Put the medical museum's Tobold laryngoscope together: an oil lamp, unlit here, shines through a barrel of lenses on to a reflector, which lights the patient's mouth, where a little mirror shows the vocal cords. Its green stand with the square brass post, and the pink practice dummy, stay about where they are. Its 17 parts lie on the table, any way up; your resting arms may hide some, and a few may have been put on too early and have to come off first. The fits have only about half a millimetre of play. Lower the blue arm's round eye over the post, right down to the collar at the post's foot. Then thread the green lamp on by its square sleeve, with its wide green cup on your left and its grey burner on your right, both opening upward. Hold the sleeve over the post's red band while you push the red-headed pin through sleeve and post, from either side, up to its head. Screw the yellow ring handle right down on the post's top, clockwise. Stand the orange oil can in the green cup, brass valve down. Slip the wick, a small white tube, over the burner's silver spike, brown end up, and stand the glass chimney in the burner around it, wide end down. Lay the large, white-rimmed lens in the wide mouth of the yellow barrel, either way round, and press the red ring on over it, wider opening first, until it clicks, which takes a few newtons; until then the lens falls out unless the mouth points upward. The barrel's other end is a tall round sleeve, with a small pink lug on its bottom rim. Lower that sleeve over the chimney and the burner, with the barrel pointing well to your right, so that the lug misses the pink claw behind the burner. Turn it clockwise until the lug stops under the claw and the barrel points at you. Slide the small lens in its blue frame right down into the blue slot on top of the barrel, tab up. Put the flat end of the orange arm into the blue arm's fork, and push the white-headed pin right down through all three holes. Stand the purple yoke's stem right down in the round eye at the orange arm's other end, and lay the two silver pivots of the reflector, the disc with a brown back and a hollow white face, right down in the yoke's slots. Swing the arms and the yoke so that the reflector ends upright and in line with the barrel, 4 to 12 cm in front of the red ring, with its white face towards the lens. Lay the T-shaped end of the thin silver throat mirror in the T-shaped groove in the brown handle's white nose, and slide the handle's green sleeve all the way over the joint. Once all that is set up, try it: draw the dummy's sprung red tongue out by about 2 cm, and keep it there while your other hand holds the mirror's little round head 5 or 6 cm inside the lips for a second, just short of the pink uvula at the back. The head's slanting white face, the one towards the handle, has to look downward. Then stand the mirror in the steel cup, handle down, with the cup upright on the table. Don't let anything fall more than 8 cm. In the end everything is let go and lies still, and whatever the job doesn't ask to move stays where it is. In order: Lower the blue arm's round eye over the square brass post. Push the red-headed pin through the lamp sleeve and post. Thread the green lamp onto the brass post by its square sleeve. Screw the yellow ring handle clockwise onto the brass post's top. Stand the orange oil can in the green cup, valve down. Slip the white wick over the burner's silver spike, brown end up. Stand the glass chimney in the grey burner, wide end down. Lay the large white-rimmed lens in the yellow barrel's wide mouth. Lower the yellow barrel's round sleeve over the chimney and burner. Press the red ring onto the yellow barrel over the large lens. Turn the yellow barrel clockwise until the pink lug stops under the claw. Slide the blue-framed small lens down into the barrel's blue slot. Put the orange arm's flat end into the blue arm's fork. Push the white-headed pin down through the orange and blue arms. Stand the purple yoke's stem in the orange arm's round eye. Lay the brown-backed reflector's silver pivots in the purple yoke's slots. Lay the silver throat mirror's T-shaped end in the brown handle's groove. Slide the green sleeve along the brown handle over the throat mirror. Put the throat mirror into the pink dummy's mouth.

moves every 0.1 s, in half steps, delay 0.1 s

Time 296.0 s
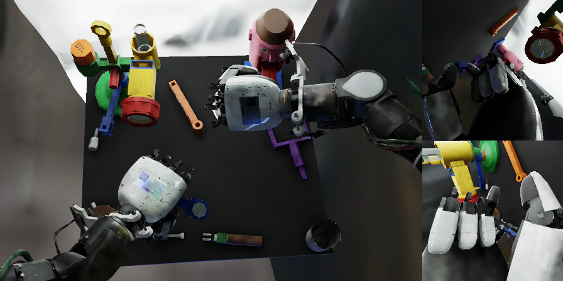C568 R512677343483596520597514519042 L484691297548587504536476590016

R480492499526484491500 L456442500531510513490
R476490499530482489500 L450434504537514514490
R472488501530480489500 L448432508537514516490
R466488502530480491500 L447430520539514516490
R462488502532480491500 L449430526539514514490
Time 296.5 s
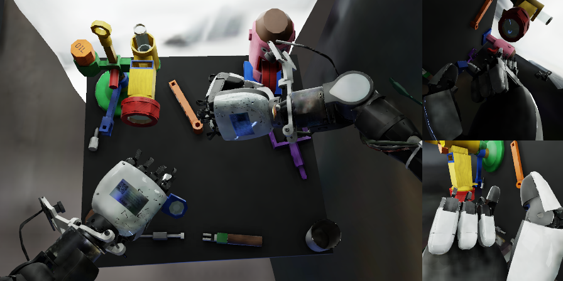C568 R508676343487592537595501533042 L476681296541589517549462579016

R474494499518488495500 L449432532539516514490
R486498499504496500500 L454432534537520514490
R496498500 L450432542535520514490
L448434546535522514490
L448436554535522516490
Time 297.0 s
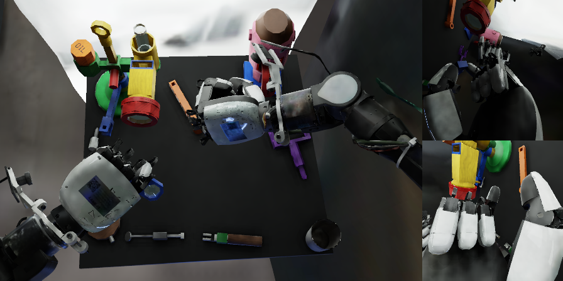C568 R503675343486587548591492541042 L468668301538586533565450557016

L451440558533520519490
L468458540523510511490
L480458545523508511490
L488454553527514515490
L496458544524512509490
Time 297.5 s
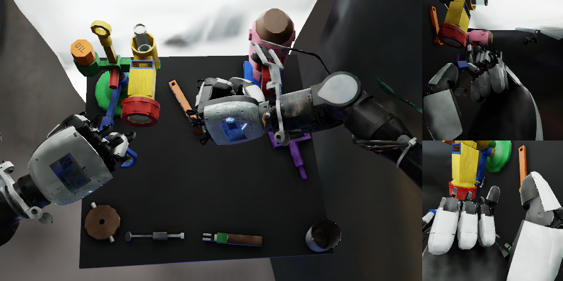C568 R503675343486587548591492541042 L459657313533582546580450533016

L502462550525508511490
L515462555525508515490
L518462547522508509490
L522464549525508511490
L529466557527510519490
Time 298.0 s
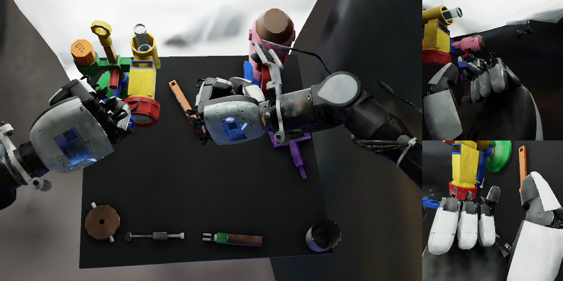C568 R503674343486587548591492541042 L459649323528576558586453520016

L526470545521508513490
L528474547519510515490
L531478557521512523490
L531482569523512531490
L535488566519512531490
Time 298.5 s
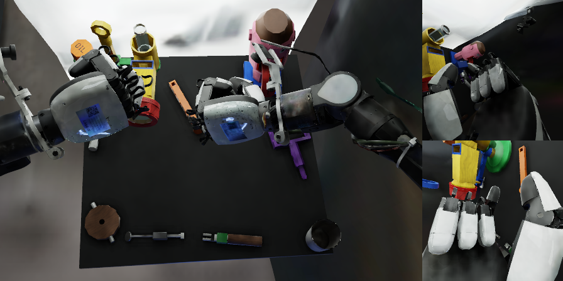C568 R503674343486587548591493541042 L464645337519569570595469506016

L528490543513510519490
L524494537509508518490
L516502537507506522490
L512500540509504522490
L511496528507504514490
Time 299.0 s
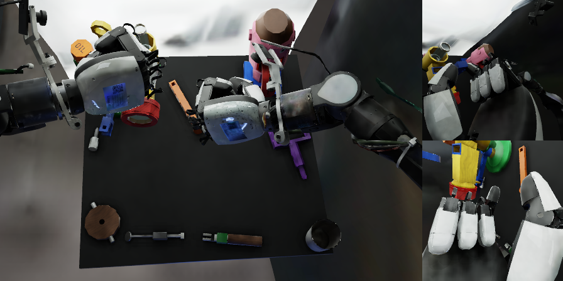C568 R503674343486587548591493541042 L467645347509567574599487499016

L511502518504502508490
L507508512502502506490
L502510510500502506490
L500508510502500506490
L500508510502500506490
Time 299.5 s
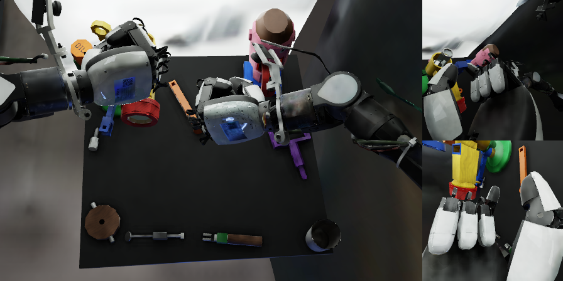C568 R503674343486587548591493541042 L469648352504565576600496497016

L500508510
L500508510502500504490
L500504506
hold
L500494500
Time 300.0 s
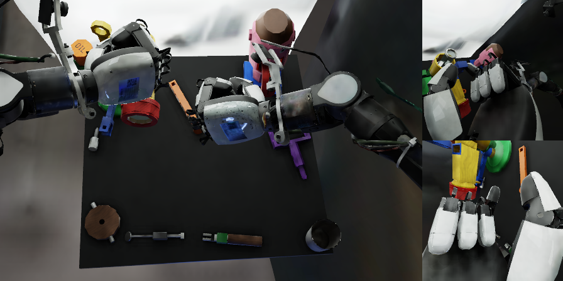C568 R503674343486587548591493541042 L469650353502565576600500498016

L498494500
L500494500
L500496500
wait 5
L502504498
L504508496500498500490
L504512496
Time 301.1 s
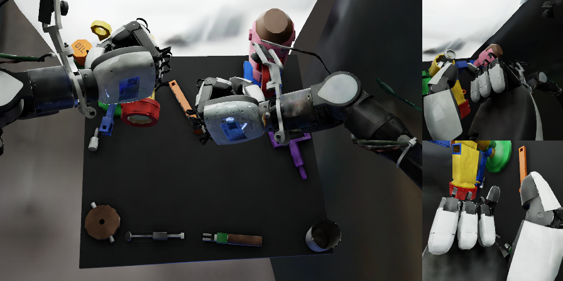C568 R503674343486587548591493541042 L469650354502564577600500498016

L506514496502498500490
L502510496
L500506498
hold
hold
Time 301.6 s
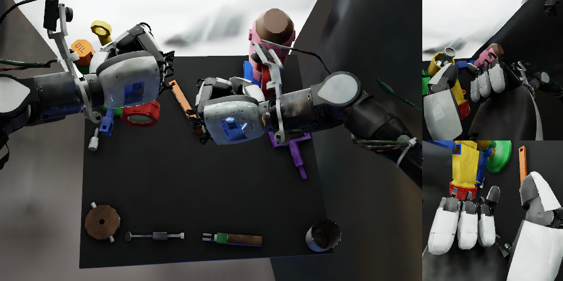C568 R503674343486587548591493541042 L470652353501563577600500499016

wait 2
L500506498500498504490
L502508498
L500510500
L498512502
L498514502
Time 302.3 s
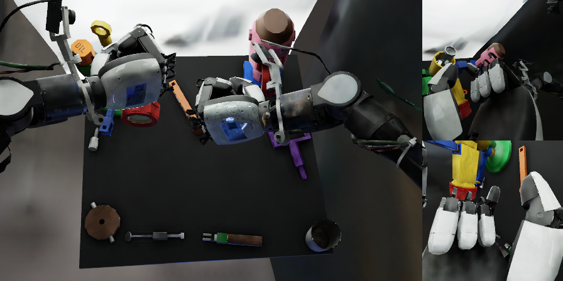C568 R503674343486587548591493541042 L470653353499563578600501500016

L498516500
L498514498
L498514498
L498514498
L498514498
